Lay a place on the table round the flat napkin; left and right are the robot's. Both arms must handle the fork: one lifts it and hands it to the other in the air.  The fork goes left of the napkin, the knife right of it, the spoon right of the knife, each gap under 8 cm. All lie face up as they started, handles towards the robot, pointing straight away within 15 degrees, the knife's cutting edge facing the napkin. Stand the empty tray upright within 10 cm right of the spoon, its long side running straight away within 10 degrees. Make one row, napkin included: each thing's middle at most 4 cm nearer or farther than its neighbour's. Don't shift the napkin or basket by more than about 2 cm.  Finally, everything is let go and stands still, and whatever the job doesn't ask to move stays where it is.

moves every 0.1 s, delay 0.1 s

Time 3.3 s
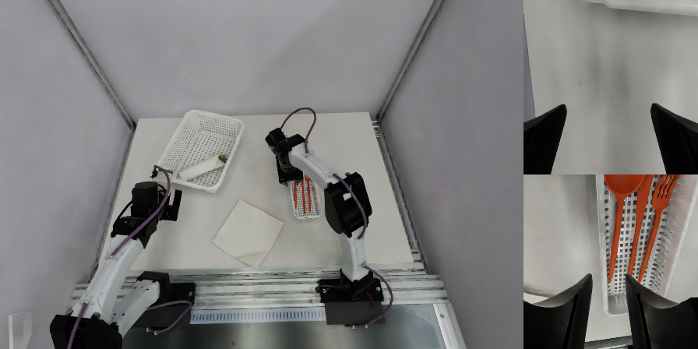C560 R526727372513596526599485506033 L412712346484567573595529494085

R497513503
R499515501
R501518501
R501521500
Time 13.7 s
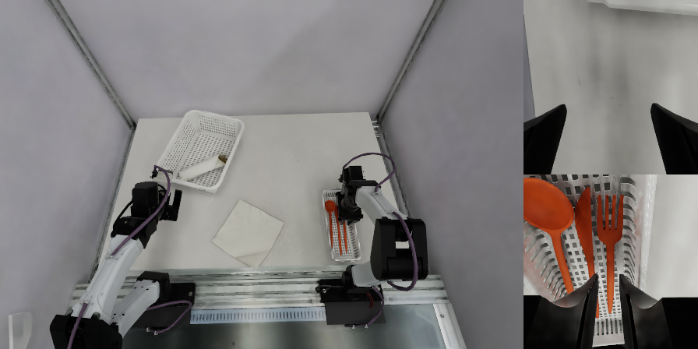C560 R573740338505599516600496494020 L412712346484567573595529494085

R501511496
R501508497
R501508496
R501508495
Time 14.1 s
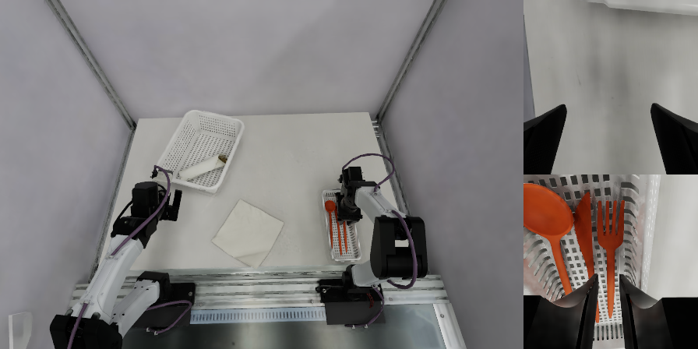C560 R573741339505599516600496494020 L412712346484567573595529494085

R501508494
R501507495
R501504497
R501502500
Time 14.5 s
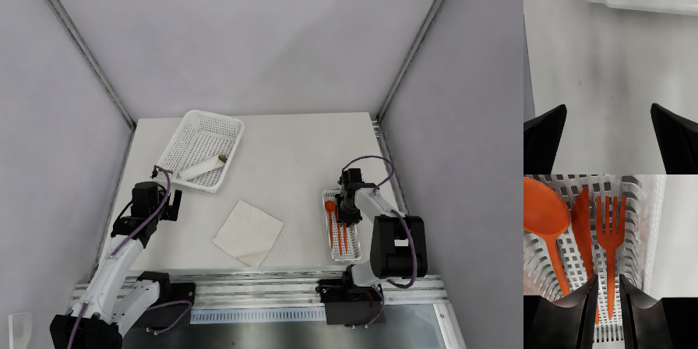C560 R573743337505599515600496494020 L412712346484567573595529494085

hold
hold
hold
hold
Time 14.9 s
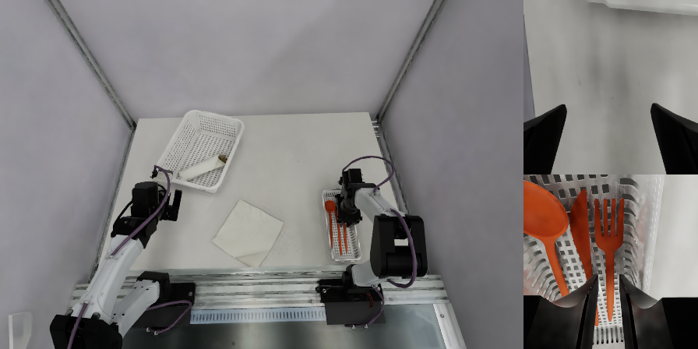C560 R574743337505599515600496494020 L412712346484567573595529494085

R500500499500500500480
R500500499500500500480
R500500499500500500489
R500499499500500500493
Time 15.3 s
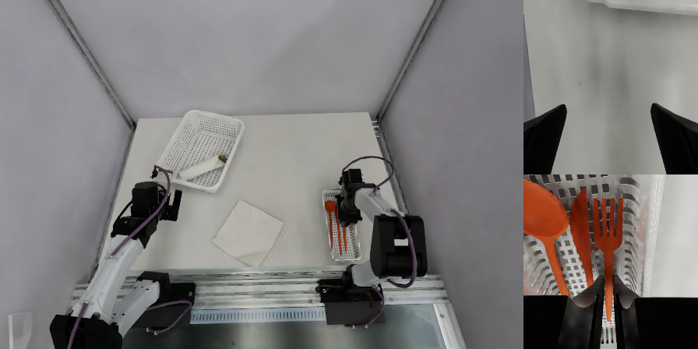C560 R574743337505599515600496494007 L412712346484567573595529494085

R500499499500500500493
R500499499500500500493
R500487499 L513501497500501498460
R499474499 L526502495500503497460
R495455501 L545503490499505495460
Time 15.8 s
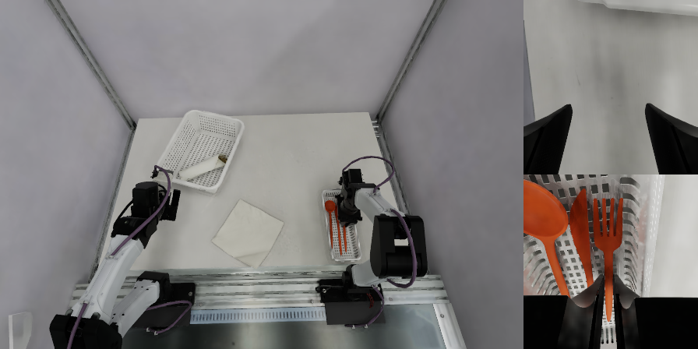C560 R574743337505599515600496494007 L413712346486567573595529492060

R491437505 L556504486499504493481
R471442511501503500493 L560505484498503492486
R452455509499506500493 L559505484498500491500
R435477507496508500493 L558502486499499491500
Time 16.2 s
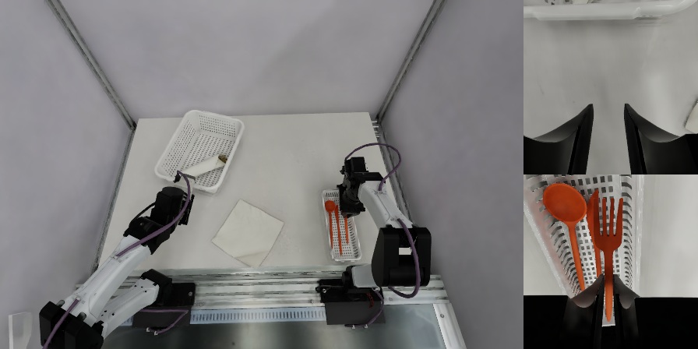C560 R570728341504598519600497494007 L433713342500568573595523479029

R432489508495512499493 L559499489500498490500
R434495513496515498493 L561492492502498489500
R434495517498517498493 L563488494503497488500
R434493520500517498493 L566487496504497487500
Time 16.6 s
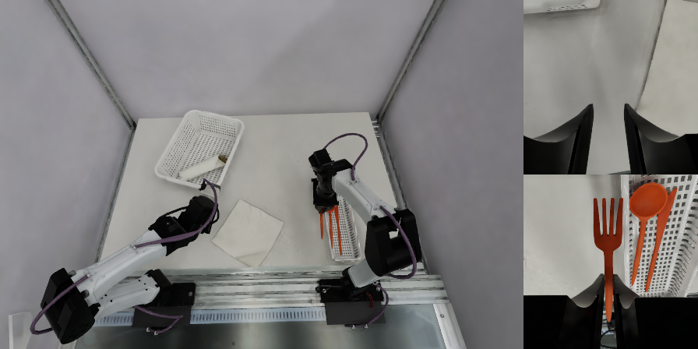C560 R550725344504599515600497493007 L450719337507572569594518471029

R434493520501517498493 L568488496505498487500
R434493520501517498493 L570488497505498488500
R434494519501516497493 L571487497505498488500
R441494516500515497493 L567485499505497488500
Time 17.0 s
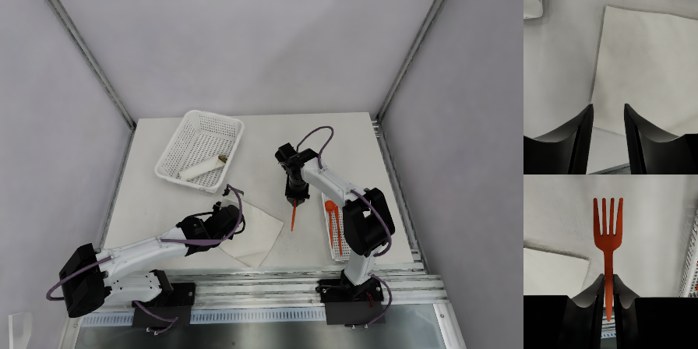C560 R528724350505599514599498483007 L470720332515573567594512467029

R448495512500513496493 L560485499505497488500
R463495507500512496493 L547485501504496490500
R473494504500510495493 L539485502504497491500
R485495500499508495493 L528485504504497492500
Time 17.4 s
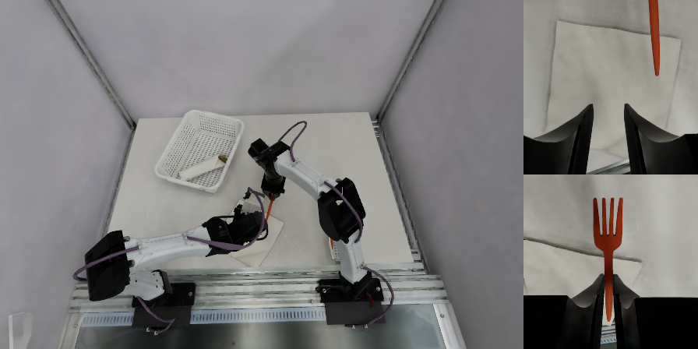C560 R507724357505599514596499473007 L489721330521571567593506465029

R491494499500506496493 L520486505504497493500
R497496496500504496493 L514486505504497495500
R499496496500502496493 L512485506504497495500
R499496497501501496493 L511485506504497496500
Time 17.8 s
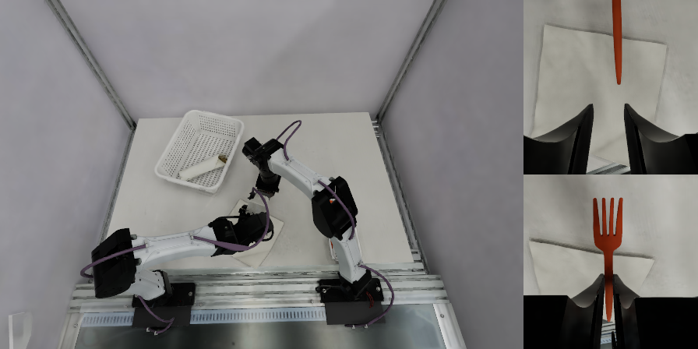C560 R504724357507599513595498468007 L492721330523571567594503465029

R498496498501501496493 L510486506504497496500
R499496497501501496493 L509486505504498496500
R498496498501501497493 L509487505504498496500
R499497498 L507489504504498497500
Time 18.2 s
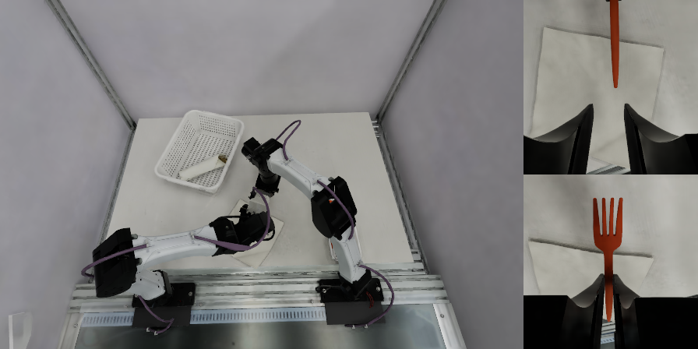C560 R504724357508599513595497468007 L493720330523570568594502466029

R500498499 L505492504503498498500
L502496502
hold
hold
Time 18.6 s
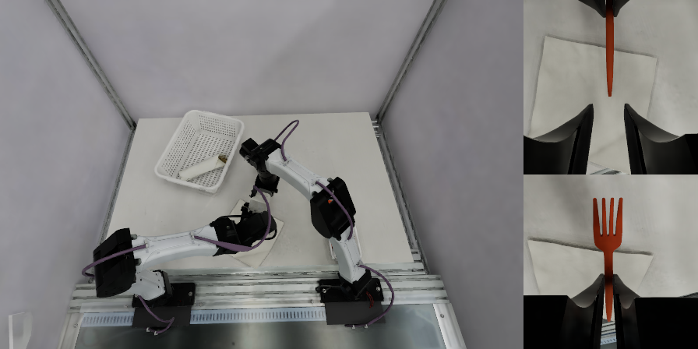C560 R504723357510599514594495467007 L495717331523567571595501468029

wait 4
L503506506
L505509511
L507511515499501500500
L506507512
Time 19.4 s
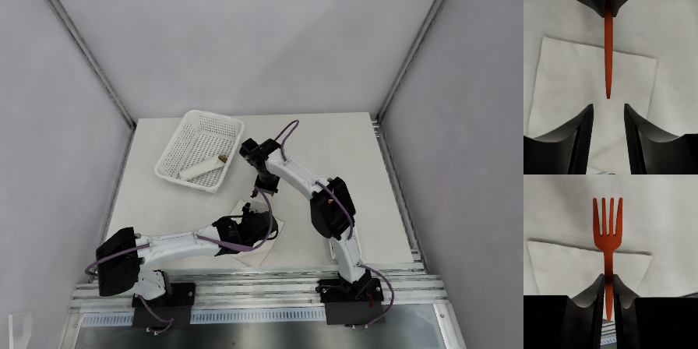C560 R504723357510599514594495467007 L496719332522567571595502468029

L506503513
L507502510499503498500
L507503510499504499500
L506504510499504499500
